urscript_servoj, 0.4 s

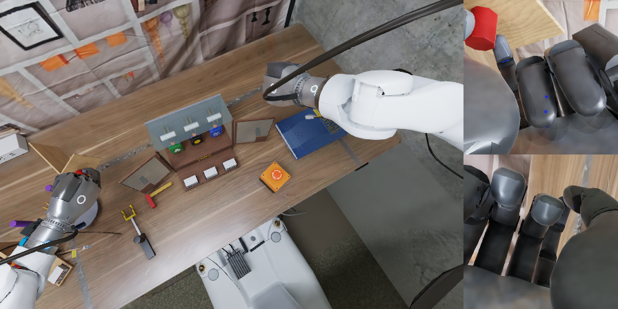R joints -6 -67 -38 -122 -55 30 61, 593 -277 305, 41 -65 -64, -84 -54 0, 0, tips -37 -156 231, -40 -161 231, -11 -127 172, 11 -127 167, 23 -134 139. L joints 31 58 27 -85 108 -21 28, 680 323 177, 86 30 -41, 44 -85 31, 20, tips -68 150 218, -70 180 220, -32 148 128, -13 151 125, 2 166 111. Camera 351 12 776, 29 -16 -94, -47 -88 0
servoj([-0.1041, -1.1697, -0.6719, -2.1307, -0.9530, 0.5269, 1.0658]) # right
rq_move(255) # right
set_thumb([-0.037, -0.156, 0.231]) # right
set_index([-0.040, -0.161, 0.231]) # right
set_middle([-0.011, -0.127, 0.172]) # right
set_ring([0.011, -0.127, 0.167]) # right
set_little([0.023, -0.134, 0.139]) # right
servoj([0.5383, 1.0061, 0.4733, -1.4867, 1.8831, -0.3623, 0.4913]) # left
rq_move(202) # left
set_thumb([-0.068, 0.150, 0.218]) # left
set_index([-0.070, 0.180, 0.220]) # left
set_middle([-0.032, 0.148, 0.128]) # left
set_ring([-0.013, 0.151, 0.125]) # left
set_little([0.002, 0.166, 0.111]) # left

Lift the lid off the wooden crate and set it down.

set_thumb([-0.037, -0.155, 0.231]) # right
servoj([0.4806, 0.9667, 0.6026, -1.4193, 2.0819, -0.3470, 0.4887]) # left
rq_move(255) # left
set_thumb([-0.068, 0.150, 0.219]) # left
